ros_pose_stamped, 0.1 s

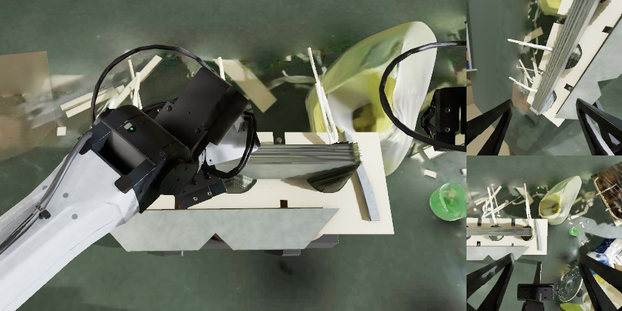R 282 -293 310, 48 -1 -88, 2 -100 2, 98. L 300 62 193, 49 0 -87, -81 -36 -46, 96. Camera 53 2 712, 41 -1 -91, -1 -100 1
right_pose: {position: {x: 0.2819, y: -0.2927, z: 0.3101}, orientation: {x: 0.968, y: 0.012, z: 0.249, w: 0.008}}
right_gripper: {position: 0.0982}
left_pose: {position: {x: 0.2997, y: 0.0621, z: 0.1925}, orientation: {x: -0.797, y: 0.548, z: -0.209, w: 0.147}}
left_gripper: {position: 0.0960}

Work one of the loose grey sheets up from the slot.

left_pose: {position: {x: 0.3042, y: 0.0383, z: 0.1695}, orientation: {x: -0.751, y: 0.607, z: -0.196, w: 0.167}}
left_gripper: {position: 0.0930}
